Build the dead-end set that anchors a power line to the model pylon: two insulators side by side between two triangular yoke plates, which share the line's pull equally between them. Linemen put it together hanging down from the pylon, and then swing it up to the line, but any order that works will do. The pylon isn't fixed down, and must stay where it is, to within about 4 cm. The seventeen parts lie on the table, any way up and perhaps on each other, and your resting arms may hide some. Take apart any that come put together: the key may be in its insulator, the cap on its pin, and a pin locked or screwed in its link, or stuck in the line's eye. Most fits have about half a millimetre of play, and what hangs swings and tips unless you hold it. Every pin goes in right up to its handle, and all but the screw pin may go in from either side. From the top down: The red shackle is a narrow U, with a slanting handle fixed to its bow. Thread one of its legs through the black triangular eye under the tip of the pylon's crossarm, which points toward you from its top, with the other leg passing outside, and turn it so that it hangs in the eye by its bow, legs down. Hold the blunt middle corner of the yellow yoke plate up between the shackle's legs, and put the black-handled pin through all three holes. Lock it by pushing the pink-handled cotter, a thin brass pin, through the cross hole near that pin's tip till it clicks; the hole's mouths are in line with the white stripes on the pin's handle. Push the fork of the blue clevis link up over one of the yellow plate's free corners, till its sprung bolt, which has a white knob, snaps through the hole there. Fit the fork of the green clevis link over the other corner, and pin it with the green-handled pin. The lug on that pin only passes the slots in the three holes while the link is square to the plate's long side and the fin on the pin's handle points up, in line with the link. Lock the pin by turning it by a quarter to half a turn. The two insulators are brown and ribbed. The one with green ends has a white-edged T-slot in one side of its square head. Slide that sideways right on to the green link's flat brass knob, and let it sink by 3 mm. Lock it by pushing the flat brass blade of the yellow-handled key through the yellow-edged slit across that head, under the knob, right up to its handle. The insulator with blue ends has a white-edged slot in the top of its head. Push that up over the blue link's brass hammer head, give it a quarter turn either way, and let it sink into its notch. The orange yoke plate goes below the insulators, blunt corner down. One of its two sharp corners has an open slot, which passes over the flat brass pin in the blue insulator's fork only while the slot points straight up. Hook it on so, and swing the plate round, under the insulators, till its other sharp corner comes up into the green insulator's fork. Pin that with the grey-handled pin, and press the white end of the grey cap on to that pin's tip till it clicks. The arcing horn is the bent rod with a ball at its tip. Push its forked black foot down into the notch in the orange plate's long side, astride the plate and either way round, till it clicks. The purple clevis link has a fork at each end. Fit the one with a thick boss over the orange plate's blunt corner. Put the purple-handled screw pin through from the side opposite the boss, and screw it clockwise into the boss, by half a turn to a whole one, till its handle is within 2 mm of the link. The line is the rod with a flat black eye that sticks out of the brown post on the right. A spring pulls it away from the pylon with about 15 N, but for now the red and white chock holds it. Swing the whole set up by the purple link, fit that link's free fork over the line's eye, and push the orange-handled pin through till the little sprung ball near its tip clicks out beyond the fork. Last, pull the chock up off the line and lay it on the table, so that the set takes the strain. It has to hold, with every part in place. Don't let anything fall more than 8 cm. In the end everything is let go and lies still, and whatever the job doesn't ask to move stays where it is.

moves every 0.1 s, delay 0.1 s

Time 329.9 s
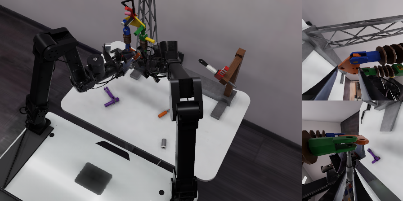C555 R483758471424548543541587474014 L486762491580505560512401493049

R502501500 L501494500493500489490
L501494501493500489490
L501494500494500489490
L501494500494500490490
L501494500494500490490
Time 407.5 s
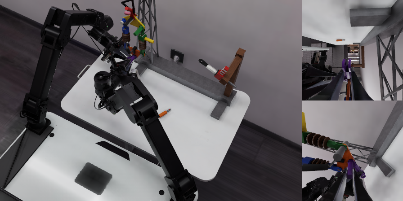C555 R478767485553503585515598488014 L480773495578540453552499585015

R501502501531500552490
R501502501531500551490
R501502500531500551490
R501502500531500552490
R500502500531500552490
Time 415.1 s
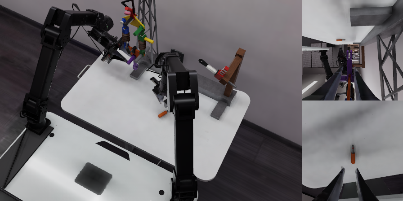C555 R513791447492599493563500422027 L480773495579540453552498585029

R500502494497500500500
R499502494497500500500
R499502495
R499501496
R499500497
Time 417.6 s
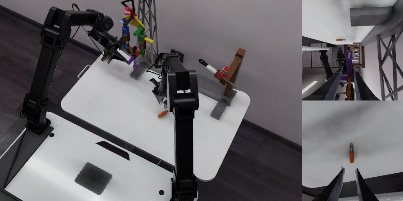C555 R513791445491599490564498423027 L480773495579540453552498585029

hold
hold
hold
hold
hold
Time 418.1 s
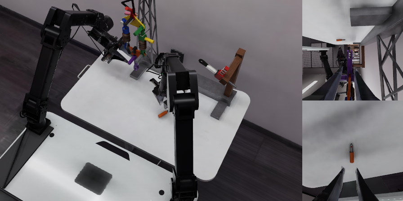C555 R513791445491599490564498423027 L480773495579540453552498585029

hold
hold
R500511498
R499521497
R499521497
R498517499
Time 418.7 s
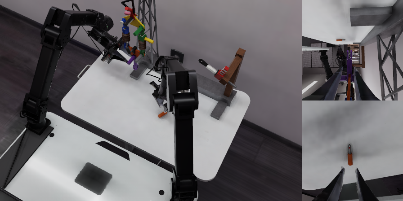C555 R513795444492599489564497423027 L480773495579540453552498585029

R499514501
R499514500
R499512500
R499510500
R499509500
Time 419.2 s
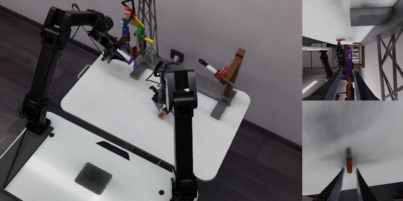C555 R513801444492599489564497423027 L480773495579540453552498585029

R500508500
R500508500
R500508500
R500506500
R500503500
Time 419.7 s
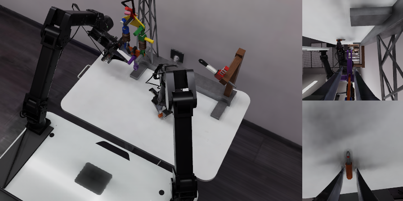C555 R513805444492599489564497423027 L480773495579540453552498585029

hold
hold
R500501499500500501473
R500500500500500501473
R500500500500500501485
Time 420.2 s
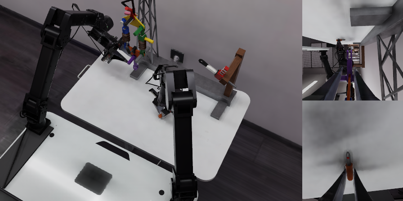C555 R512805443491599489564498423014 L480773495579540453552498585029

R500500500500500500487
R500500500500500500487
R500500500500500500487
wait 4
R501486500
R502472501
R502461502
R502458503
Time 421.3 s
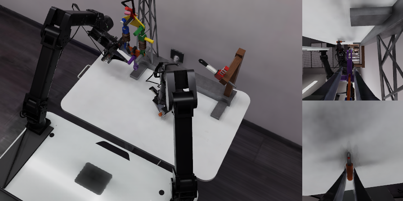C555 R513798444491599490563498423014 L480773495579540453552498585029

R499462502502496501490
R496464503504493502490
R493456506508489504490
R491446507510487505490
R491438505512485506490
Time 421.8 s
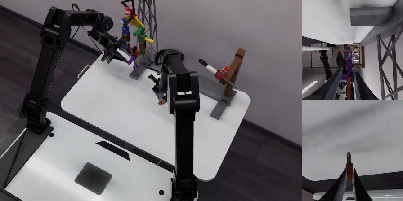C555 R512780447487599497571507430014 L480773495579540453552498585029

R492437501512485506490
R495437496512485506490
R498438493512486507490
R503438489513488508490
R506439487513490508490
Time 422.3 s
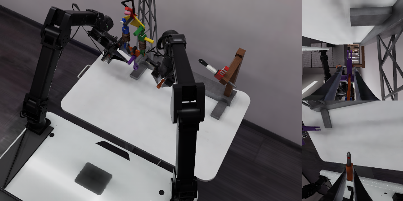C555 R510755446478597510582524447014 L480773495579540453552498585029

R514443484513492509490
R520446483513494511490
R528462485510498511490
R530475490508501511490
R529485493505502511490
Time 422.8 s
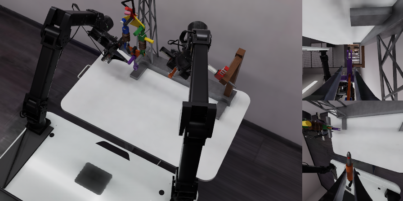C555 R521733440463589526579545458014 L480773495579540453552498585029

R517490495503500508490
R513494497503499506490
R512497500502499505490
R515500502502501505490
R512501502501500505490
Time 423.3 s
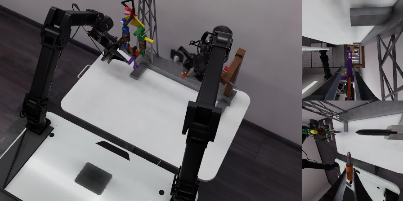C555 R531731438455584530572554457013 L480773495579540453552498585029

R509500501501500505490
R507500501501499504490
R505498501502499503490
R505498502502499503490
R505498502502500503490
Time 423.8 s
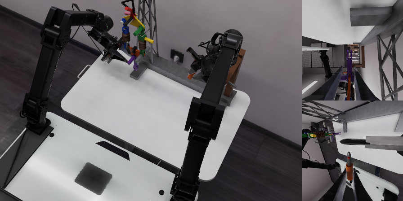C555 R536733438452582530569557456014 L480773495579540453552498585029

R505499501501500503490
R502498501
R500497501
R498496502
R498497502
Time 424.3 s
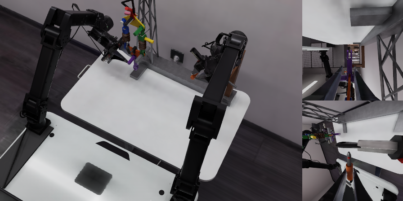C555 R538733438451582530568558455014 L480773495579540453552498585029

R498497501
R498497501
R499498501
hold
hold
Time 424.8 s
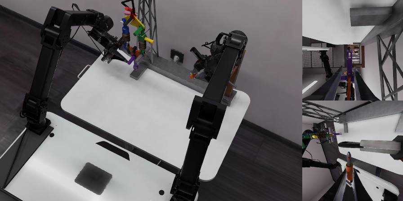C555 R537732439449581531568559456014 L480773495579540453552498585029

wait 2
L491488506
L482476511
L484485496505501506500
L491501477511503511500
L498511468516504513500
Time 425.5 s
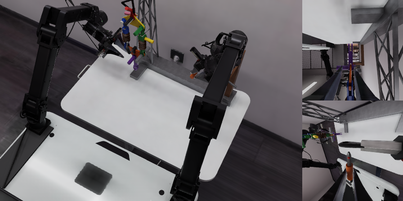C555 R537732439449581531568559456014 L475768495577544454552497585029

L498512472518502512500
L494514478519498511500
L493513481519496510500
L492512483519494509500
L491512485520493507500
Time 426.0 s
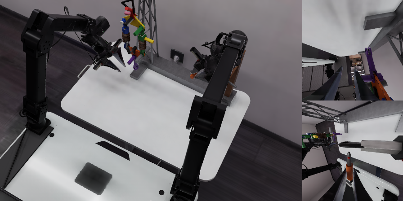C555 R537732439449581531568559456014 L472773480566568468556484582029

L489511488520491505500
L489510491520489503500
L495505498527509499500
L500501505534529497500
L502500507539542497500
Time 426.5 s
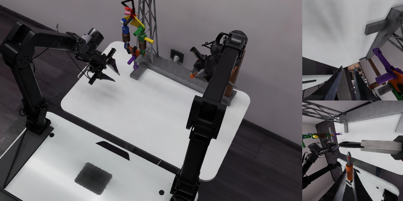C555 R537732439449581531568559456014 L467777473563577492561457567029

L501501504540546498500
L501501504540547498500
L501501503540547498500
L501501503540547498500
L501501503540548498500
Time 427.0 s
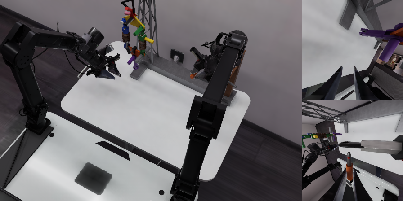C555 R537732439449581531568559456014 L467777473562578492577437491029

L501501503541548498500
L501501503541548498500
L501501503540548498500
L501501503540548497500
L501501503540548497500
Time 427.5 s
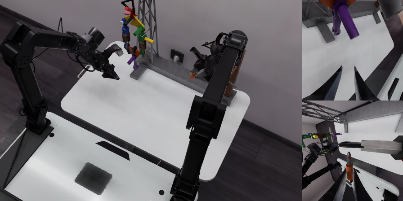C555 R537732439449581531568559456014 L466778473560580493538464415029

L502500503540547497500
L502500503540547497500
L502500503540548497500
L501501503541548498500
L501500502540548498500
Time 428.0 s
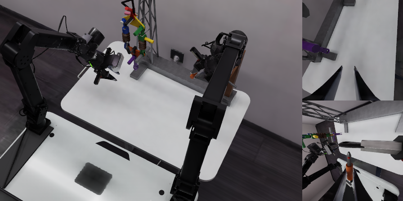C555 R537732439449581531568559456014 L465778474560580495467519407029

L501500502540548497500
L502500502540548497500
L502501502540548497500
L502500502539547497500
L501500502539547497500
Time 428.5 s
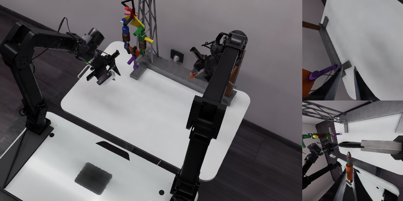C555 R537732439449581531568559456014 L466778475561579497423559476029

L501500502539548498500
L505507506533532502500
L509513511527515505500
L512514516525504506500
L513512519524500506500
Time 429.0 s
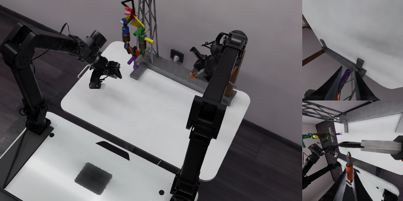C555 R537732439449581531568559456014 L469780477558581508426549545029

L514507520524499505500
L514504520524498504500
L514500519524497503500
L514498518524496502500
L513494516524495501500
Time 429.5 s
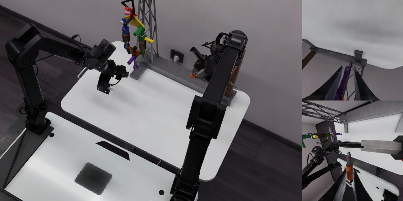C555 R537732439449581531568559456014 L474782483553578534423528557029

L513490514524494500500
L512486512524493499500
L511483510524492498500
L508480508524490497500
L507478505523489496500
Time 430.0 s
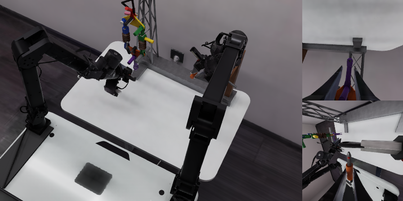C555 R537732439449581531568559456014 L479777486549561562418507557029

L504484505515492496500
L501491505508495497500
L499497504503498499500
L499499504
L499499503
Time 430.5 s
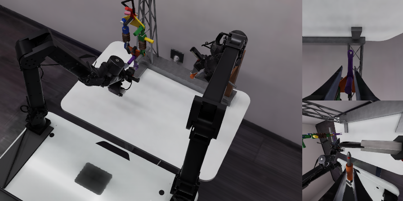C555 R537732439449581531568559456014 L481773487547549574415501553029

L500499503
L500499502
L500499502
hold
hold
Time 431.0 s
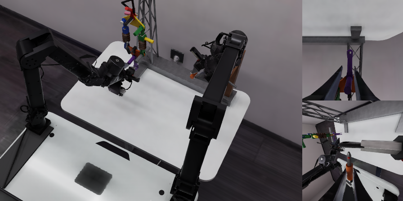C555 R537732439449581531568559456014 L481773487546548575415501552029

hold
L503501508501500500500
L506503513502500500500
L506503512
L507503508
L507504506
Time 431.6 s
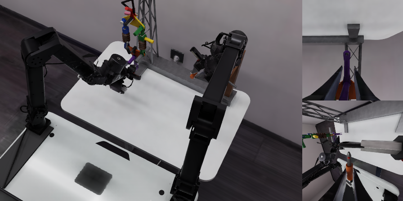C555 R537732439449581531568559456014 L481774492545547576414499551029

L507505506
L505503503
L505502502
L505502503
L506503505
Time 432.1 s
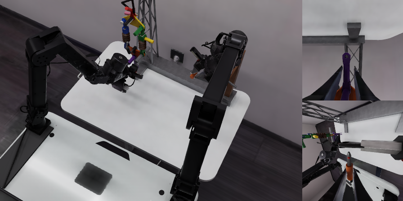C555 R537732439449581531568559456014 L483776494545547576414499551029

L506503505
L504502502
L503501500
L503500499
L502500499
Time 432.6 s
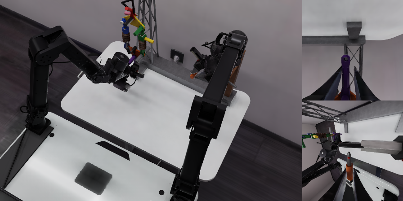C555 R537732439449581531568559456014 L484777496545547576414499551029

L502500499500501500471
L502500498500501500471
L501500499500501500483
L501500499500501499485
L501500499500501500485
